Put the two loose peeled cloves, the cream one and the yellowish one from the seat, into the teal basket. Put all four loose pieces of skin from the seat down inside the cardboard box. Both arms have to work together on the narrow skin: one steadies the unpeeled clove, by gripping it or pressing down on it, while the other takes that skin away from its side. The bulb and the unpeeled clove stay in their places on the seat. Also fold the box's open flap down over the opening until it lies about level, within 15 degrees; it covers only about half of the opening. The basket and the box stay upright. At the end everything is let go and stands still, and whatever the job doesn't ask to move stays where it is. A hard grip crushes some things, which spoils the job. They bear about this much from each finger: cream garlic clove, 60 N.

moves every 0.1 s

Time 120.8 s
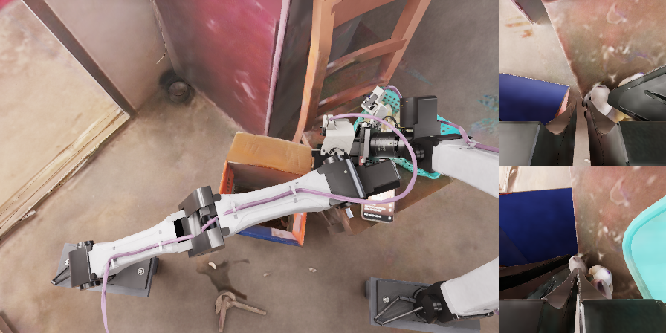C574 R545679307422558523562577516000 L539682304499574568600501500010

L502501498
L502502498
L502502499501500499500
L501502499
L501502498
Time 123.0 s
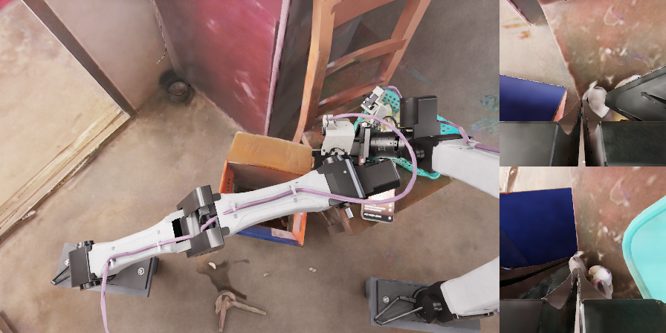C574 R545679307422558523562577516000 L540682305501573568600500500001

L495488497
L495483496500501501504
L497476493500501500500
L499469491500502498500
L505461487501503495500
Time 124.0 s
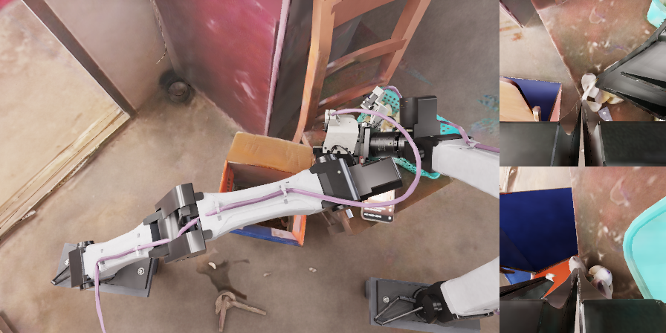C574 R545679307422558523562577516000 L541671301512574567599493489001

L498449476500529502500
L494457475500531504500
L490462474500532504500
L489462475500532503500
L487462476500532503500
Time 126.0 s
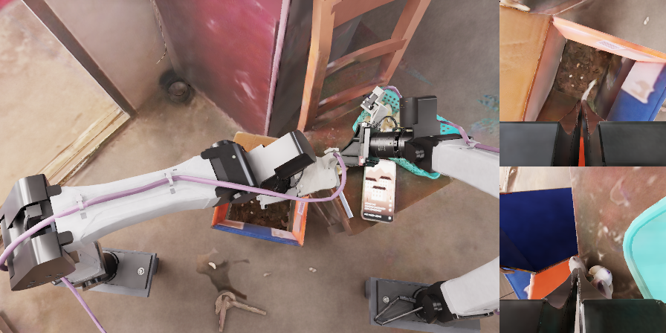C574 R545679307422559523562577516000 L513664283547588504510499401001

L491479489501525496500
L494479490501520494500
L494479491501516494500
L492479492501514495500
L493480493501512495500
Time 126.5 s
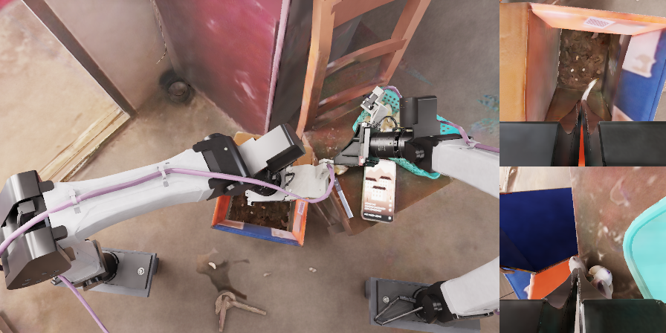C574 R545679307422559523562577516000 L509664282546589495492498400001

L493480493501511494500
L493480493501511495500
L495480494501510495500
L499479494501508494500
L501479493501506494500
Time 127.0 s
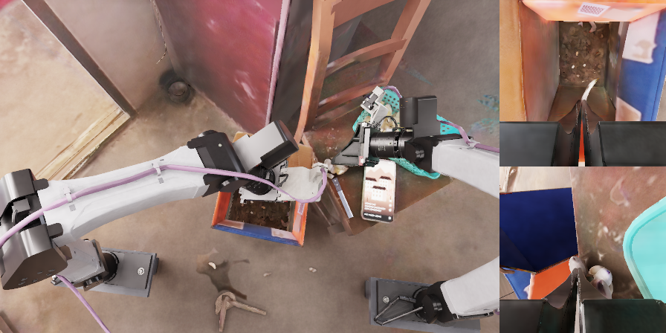C574 R545679307422559523562577516000 L506665282545589491484498401001

L501479493501505494500
L501479493501504494500
L501479493501504494500
L502481494501503495500
L502489495500502497500
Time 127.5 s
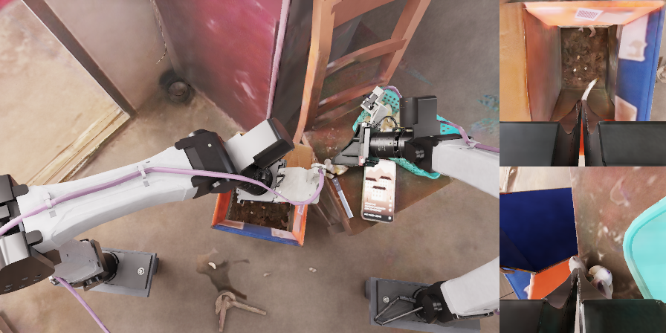C574 R545679307422559523562577516000 L506660281549587491482500402001

L501497497
L501500498
hold
hold
R500495501 L499513498501500500500
R501490503501500500500 L498525497502500500500
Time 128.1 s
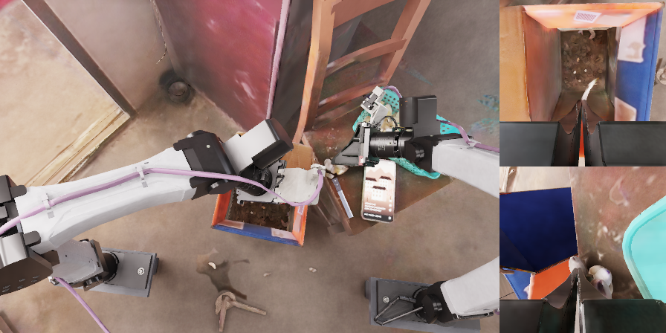C574 R545679307423559522563576515000 L506661281550586490481500402001

R501485503 L496535496503501501500
R501479503503500501500 L495537494504501502500
R500474505505500501500 L495540499505500503500
R500468506506500502500 L493545503505499504500
R499464508507500503500 L492550507505499505500
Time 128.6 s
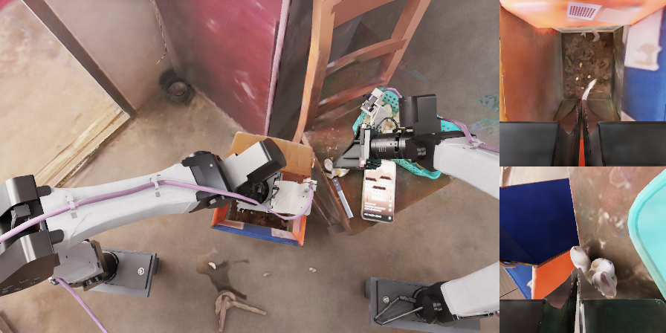C574 R545678304424563519565575511000 L506674280552585494480505402001

R499466510508500503500 L491546506504499506500
R500471508511498501500 L488548506504499507500
R501475504513497498500 L489548509505499506500
R502477502515495496500 L486553510505499507500
R502479501513496497500 L485545507504498508500
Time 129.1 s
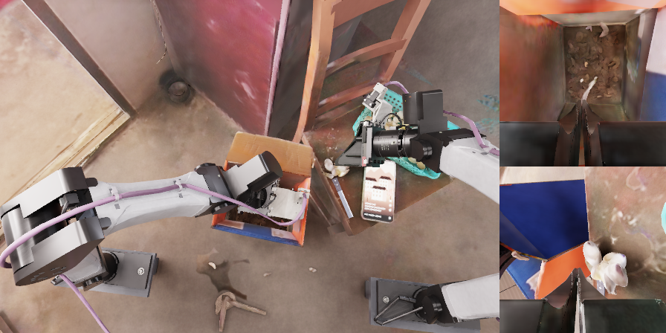C574 R546673304427564522568571519000 L504690281550587498479510403001

R502482499513495496500 L486544507505498508500
R503484497513495495500 L488546510506498506500
R503484495515494494500 L486553510506498507500
R503485493517493492500 L479556505504498512500
R503487490518492491500 L478553503504497514500
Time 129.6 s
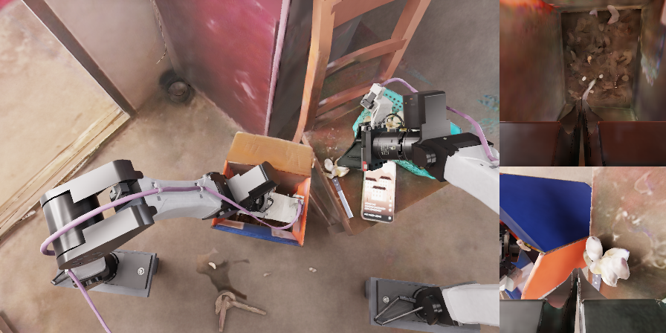C574 R546670303432568526573559535000 L501705283545589503479513403001

R502489489520492489500 L474542506505496516500
R501492490520492489500 L469534509505496519500
R499494493521492488515 L468525511506496521500
R498497496521492488515 L471520515508496521500
R498499498520492488510 L480519517509496519500
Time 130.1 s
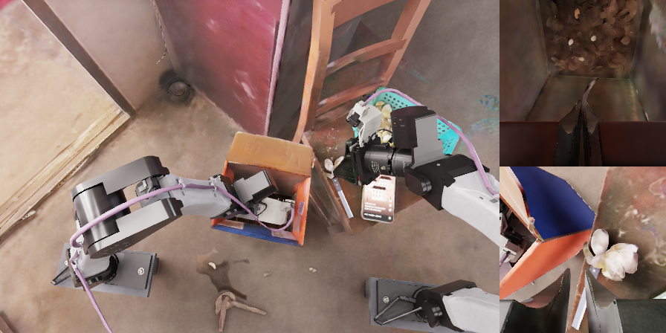C574 R544670298439572533574538555014 L489715284523597505480510403001

R498500499520493488500 L484521516509496519500
R499500500519494488500 L490533512507497516500
R500499501517495490500 L496539509506497513500
R501498503515496492500 L497540505504497510500
R501498503514496493500 L497534502503497508500
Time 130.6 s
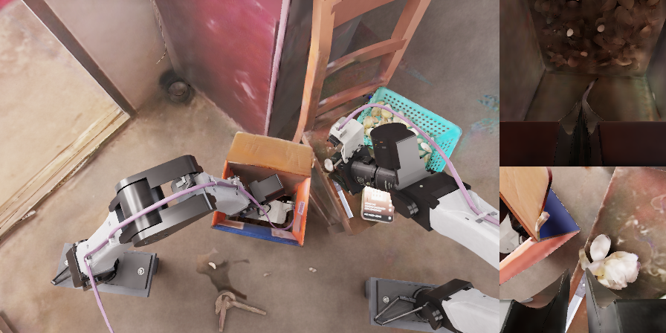C574 R542673297447574543571511569014 L485727287503600509479510403000

R500497502513496494500 L498528500502497506500
R500495502512497495500 L499524500501498505500
R500494502510498496500 L499522499501498505500
R501493503509499498500 L498519499501498504500
R500495503509498499500 L498514499501498503514
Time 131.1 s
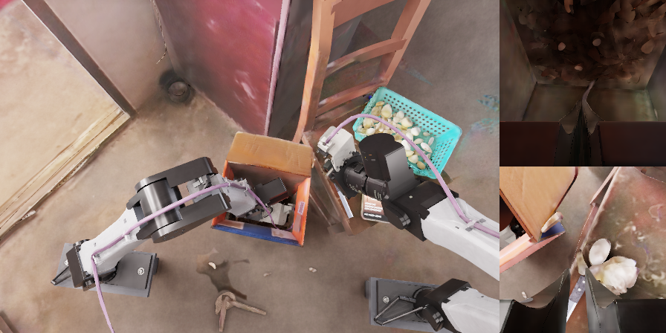C574 R541675297452573548568496574014 L485734286499600508479508403002

R498496502508498499500 L498510500502498503514
R497498501508498498500 L499509501502498502510
R496500501508498498500 L498509501502498502500
R498502501507498498500 L497509500502498503500
R501502500504499499500 L497508500502498502500
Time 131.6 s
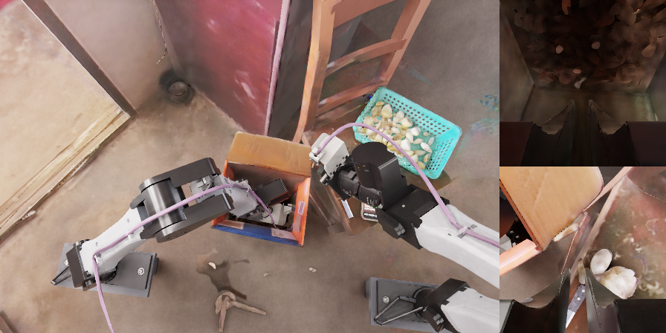C574 R538675298452570553564486576014 L484735286498600508479508402014

R503502500 L499504501
R502501500 L500501502
L501500502
hold
hold
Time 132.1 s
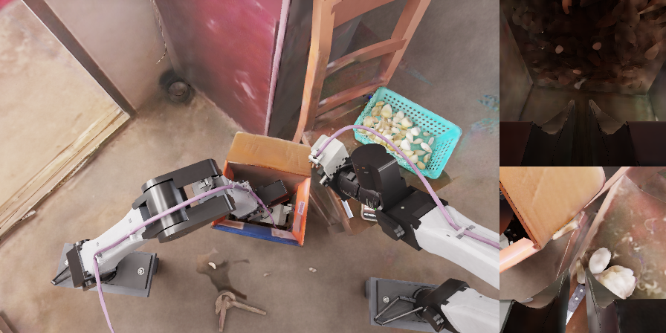C574 R539676298453570554563484576014 L484736286497599510481509402014

hold
hold
hold
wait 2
L498493505502500500500
L496485510505500499500
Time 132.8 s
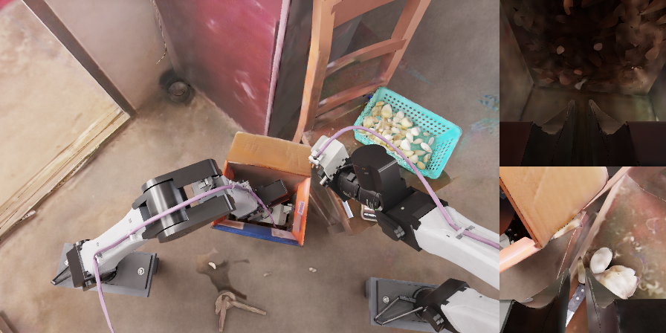C574 R539676298452570554563484576014 L484736286497599511481510402014

L495473509505500497500
L494460506503501496500
L502452505502502492500
L507453504501502489500
L505465501499502490500
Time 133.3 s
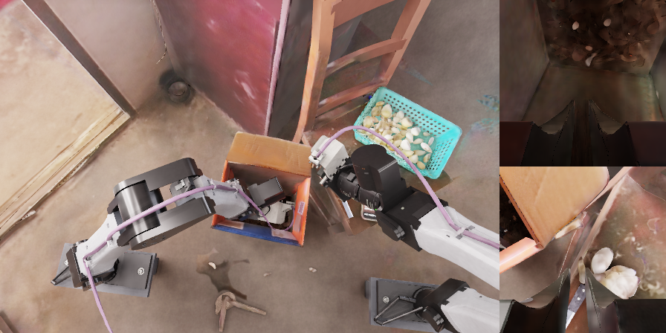C574 R539676297452570554563485576014 L484724287504599515481515403014

L504475499497502490500
L505481498496503490500
L505481498496503490500
L517479496496504485500
L526478493495505481500
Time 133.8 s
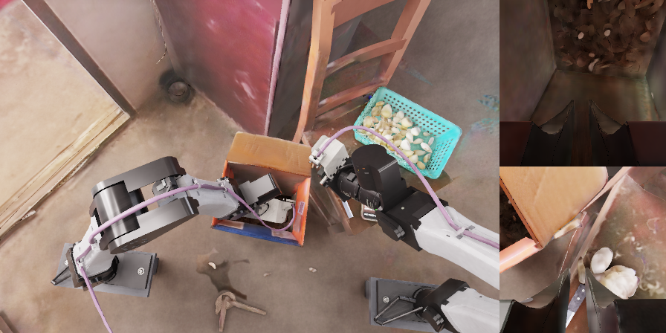C574 R539676297452570554563485576014 L489720287518598513481516403014

L530476491494505479500
L528475489494505480500
L521467490494505483500
L515459492494505486500
L512451493494504489500
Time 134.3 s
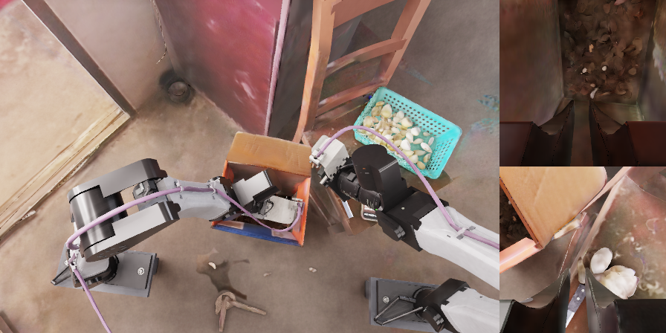C574 R539676298452569554563485576014 L499711285539592507481515403014

L509447492494503491500
L508447492494502492500
L512445493494501492500
L516442494494501491500
L519439495495501490500
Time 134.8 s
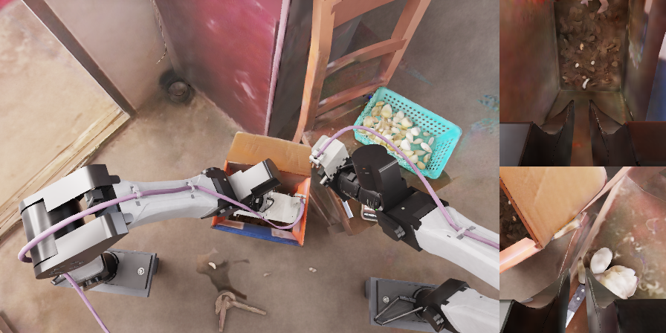C574 R539676298452569554563485576014 L499696281540591500479509403014

L517451496496500491500
L515451496496500492500
L510450493495500494500
L511443493495501493500
L514447495497501491500
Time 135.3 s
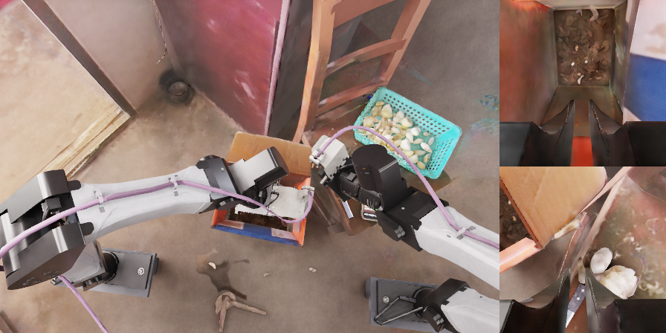C574 R539676298452569554563485576014 L502680280542590494480503402014

L512447499498501491500
L506447501498500493500
L505442504499501493500
L506451505500501492500
R501503500 L498453510500500490500
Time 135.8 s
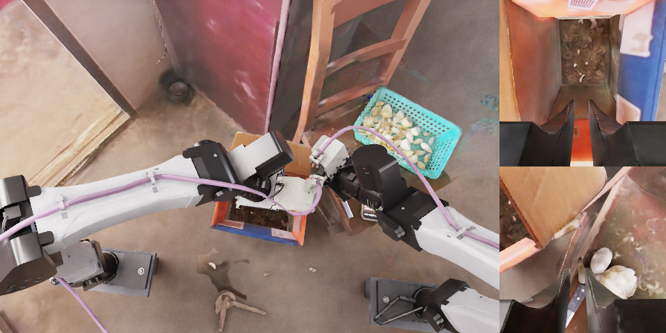C574 R539676298452569554564485576014 L504665280545589493480502402014

R501505501 L487455513499501490500
R501507500 L482450516499501489500
R500509499 L479451519500503486495
R501512499 L475458519499504485495
R501514498497500498500 L469466519499505486493
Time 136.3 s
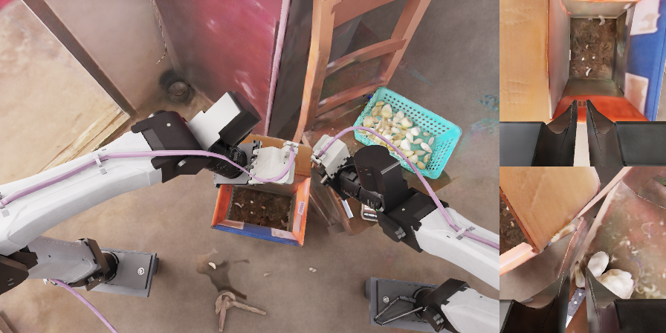C574 R539675299451567556564484575014 L495652289553584493485502401006

R502514497496500498500 L476478509499506490495
R502514497497500498500 L474485505498507490495
R501514498497500498500 L469490505497506490500
R501516498497500498500 L461489511497505489500
R501515497496500498500 L473488505498506490500
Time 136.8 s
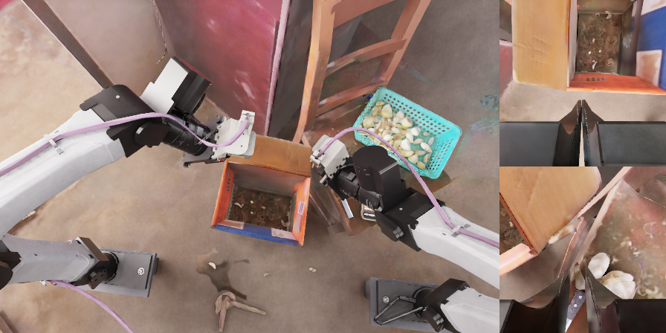C574 R538677299451567556564484575014 L482649297560579491485500401000

R501514497496500498500 L475489504499507489504
R501513498497500498500 L471491506499507489500
R501514498497500498500 L466491510499505488500
R501513498497500498500 L475490506500506489500
R502513497496500498500 L482491502501507489500
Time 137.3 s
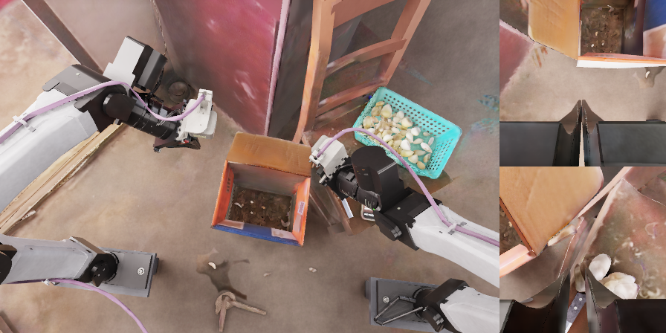C574 R538678299451567556564484575014 L470648303566574488485498401000

R502512498497500498500 L485491501501507490500
R501512498497500498500 L485492504500505490500
R501512498497499498500 L488493504501505491500
R501512497497499498500 L492493505501504491500
R501509498498499498500 L495491505502504492500
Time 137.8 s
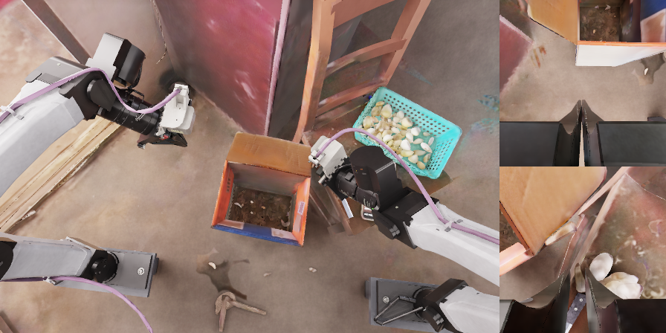C574 R539679299452568555564484575014 L463648305569570485482496402000

R500507499 L496490505502503492500
R500507499 L496490505502503492500
R500505499 L496491504501502493500
L496491504501502493500
L498491503501502493500
